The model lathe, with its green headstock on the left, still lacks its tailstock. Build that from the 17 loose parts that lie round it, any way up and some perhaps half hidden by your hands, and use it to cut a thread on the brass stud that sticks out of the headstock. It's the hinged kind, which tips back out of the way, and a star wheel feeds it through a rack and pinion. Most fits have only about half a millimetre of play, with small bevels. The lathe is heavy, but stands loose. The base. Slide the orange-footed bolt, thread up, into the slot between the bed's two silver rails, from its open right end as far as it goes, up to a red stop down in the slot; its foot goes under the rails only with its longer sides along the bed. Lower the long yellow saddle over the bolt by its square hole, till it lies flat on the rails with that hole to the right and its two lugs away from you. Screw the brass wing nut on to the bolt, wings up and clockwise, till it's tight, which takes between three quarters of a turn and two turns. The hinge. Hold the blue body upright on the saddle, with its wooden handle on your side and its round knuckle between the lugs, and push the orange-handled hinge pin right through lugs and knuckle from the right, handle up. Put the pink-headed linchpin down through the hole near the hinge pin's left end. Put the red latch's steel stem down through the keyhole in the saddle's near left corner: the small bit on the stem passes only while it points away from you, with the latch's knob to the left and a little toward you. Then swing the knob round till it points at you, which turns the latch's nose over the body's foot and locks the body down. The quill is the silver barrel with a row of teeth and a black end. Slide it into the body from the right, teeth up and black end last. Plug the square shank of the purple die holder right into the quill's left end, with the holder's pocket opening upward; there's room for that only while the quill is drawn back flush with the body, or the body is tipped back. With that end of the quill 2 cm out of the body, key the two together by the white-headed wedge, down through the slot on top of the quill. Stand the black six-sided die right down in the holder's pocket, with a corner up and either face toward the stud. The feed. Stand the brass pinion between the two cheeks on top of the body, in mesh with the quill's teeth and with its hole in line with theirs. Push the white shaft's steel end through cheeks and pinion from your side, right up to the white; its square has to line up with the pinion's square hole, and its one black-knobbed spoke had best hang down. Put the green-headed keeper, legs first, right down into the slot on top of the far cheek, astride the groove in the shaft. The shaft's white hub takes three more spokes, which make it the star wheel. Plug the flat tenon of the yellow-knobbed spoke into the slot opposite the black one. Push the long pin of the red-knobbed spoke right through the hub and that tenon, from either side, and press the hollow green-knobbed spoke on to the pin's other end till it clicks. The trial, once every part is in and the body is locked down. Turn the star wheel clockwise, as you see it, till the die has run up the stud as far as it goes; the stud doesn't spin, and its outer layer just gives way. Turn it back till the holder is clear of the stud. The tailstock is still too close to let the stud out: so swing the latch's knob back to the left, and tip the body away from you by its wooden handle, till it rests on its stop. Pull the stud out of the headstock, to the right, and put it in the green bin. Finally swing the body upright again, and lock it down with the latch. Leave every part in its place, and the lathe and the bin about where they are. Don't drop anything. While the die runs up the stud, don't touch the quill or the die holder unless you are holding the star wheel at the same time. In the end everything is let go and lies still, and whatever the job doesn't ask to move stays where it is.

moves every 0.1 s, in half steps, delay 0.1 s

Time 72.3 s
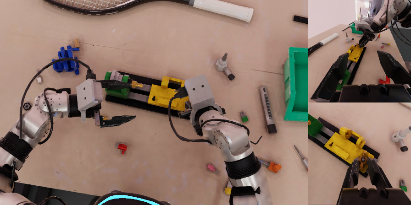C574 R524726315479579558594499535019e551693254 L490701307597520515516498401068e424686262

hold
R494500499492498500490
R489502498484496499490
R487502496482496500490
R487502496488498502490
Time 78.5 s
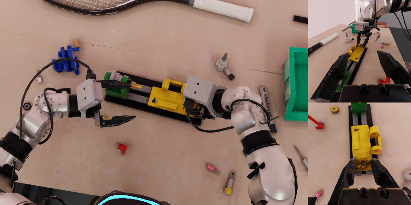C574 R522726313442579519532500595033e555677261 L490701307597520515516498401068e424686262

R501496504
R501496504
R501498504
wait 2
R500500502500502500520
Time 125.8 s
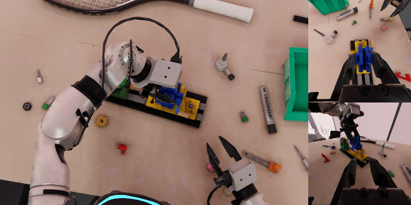C574 R534710288452508587588498548029e560693205 L514710313567570476467500406033e460672286

L505502507500490502490
L507502505500488500490
L509500502500488500490
L506500499502488500490
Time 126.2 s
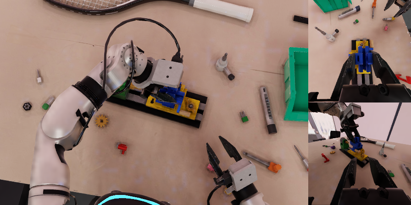C574 R534710288452508587588498548029e560693205 L515711314567572481472501404033e459672286

L504500497500492498490
L501500496
L498500498498502498490
L496502499498504498490
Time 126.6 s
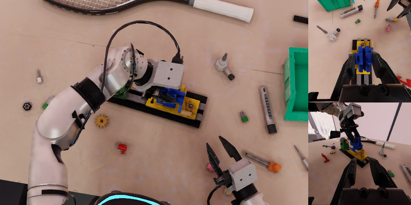C574 R534710288452508587588498548029e560693205 L515711314568572483475501403033e458672286

L498502500498506498490
hold
hold
hold
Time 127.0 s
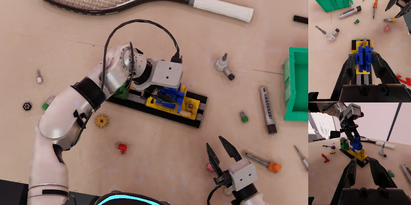C574 R534710288452508587588498548029e560693205 L515711314568571481473500404033e459672286

hold
hold
hold
L502504500
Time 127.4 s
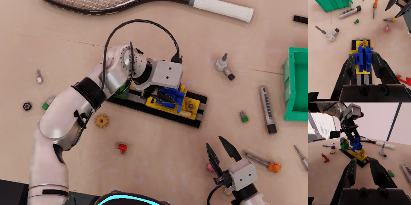C574 R534710288452508587588498548029e560693205 L515711314568571481473500404033e459672286

L502508500
L502512502
L502516500
L502516500
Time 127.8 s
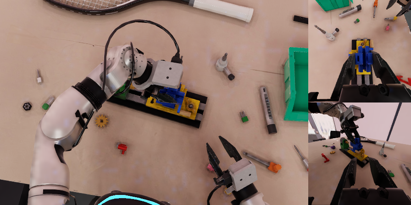C574 R534710288452508587588498548029e560693205 L515713314568571481473500404033e460673286

L500514498
L500510498
L502506498
L500506498
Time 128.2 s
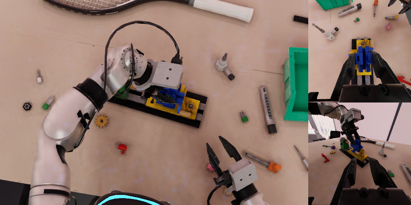C574 R534710288452508587588498548029e560693205 L515714314568571481472501404033e460673286

L499506496
L501506496
L501506496
L500506498
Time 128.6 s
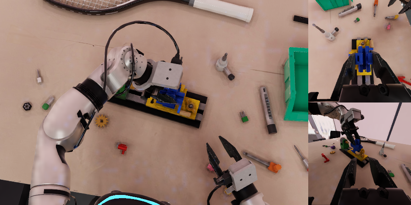C574 R534710288452508587588498548029e560693205 L515714314568571481472501404033e460673286

L500506498
L500506498
L500500500
hold
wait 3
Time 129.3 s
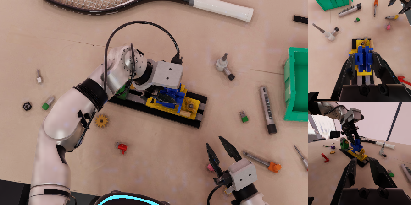C574 R534710288452508587588498548029e560693205 L515714314568571481472500404033e460673286

hold
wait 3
R526508489491504496506
R554514475484508493506
R568516472482510491505
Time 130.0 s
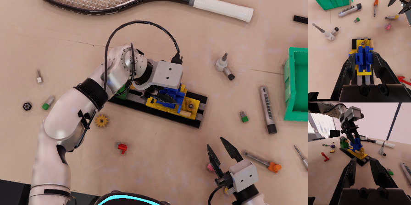C574 R538713285454514588588499547034e561691203 L515714314568571481472500404033e460673286

R572510473484510493500
R576512474484510491500
R575512475484510493500
R576512474484512493500
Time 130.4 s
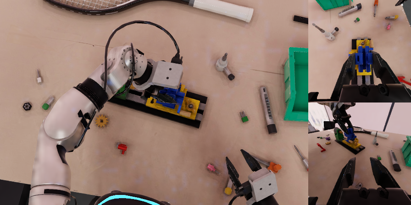C574 R549716280459526587590499543035e563684200 L515714314568571481472500404033e460673286

R580514472484512491500
R578512474484512491500
R576510474484512491500
R573510475486510491500
